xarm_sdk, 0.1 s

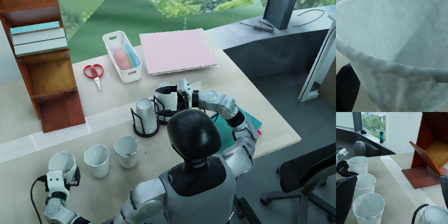R 295 -8 278, 37 93 -2, 93 -37 7, 83. L 286 341 86, 92 -35 -16, -35 -94 3, 76. Camera -391 246 1117, 58 -25 -77, -38 -92 1
right.set_servo_cartesian([294.8, -8.1, 278.2, 108.4, -85.5, 139.7])
right.set_gripper_position(839)
left.set_servo_cartesian([285.8, 341.3, 85.8, 170.5, -80.9, -11.0])
left.set_gripper_position(768)

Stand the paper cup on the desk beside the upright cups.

right.set_servo_cartesian([294.1, -7.2, 280.2, 102.6, -85.7, 145.7])
right.set_gripper_position(845)
left.set_servo_cartesian([283.5, 340.9, 69.9, 175.4, -79.6, -14.8])
left.set_gripper_position(701)
